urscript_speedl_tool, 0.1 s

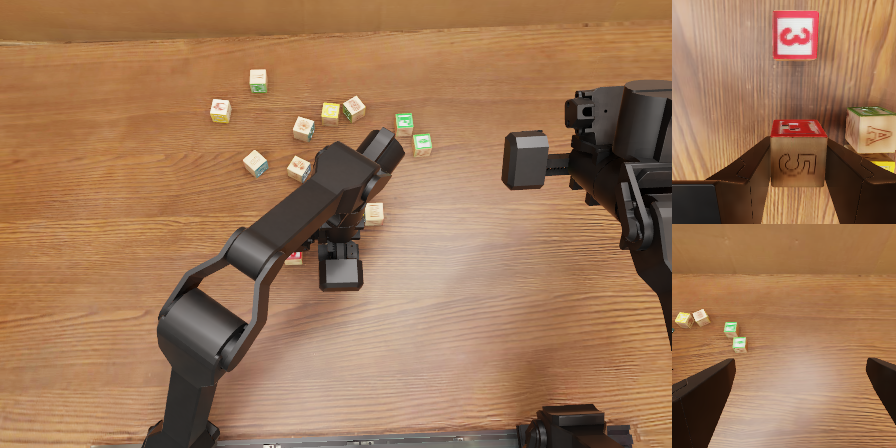R 274 608 346, -4 67 74, 100 0 6, 86. L -6 846 293, -9 100 -1, -4 0 100, 27. Camera 904, -1 93 36, 100 1 0

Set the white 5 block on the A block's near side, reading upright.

speedl(in_tool([0.000, 0.000, 0.000, 0.00, 0.00, 0.00]), a=5) # right
rq_move(0) # right
speedl(in_tool([-0.013, -0.003, 0.109, 0.00, 0.00, 0.00]), a=5) # left
rq_move(191) # left
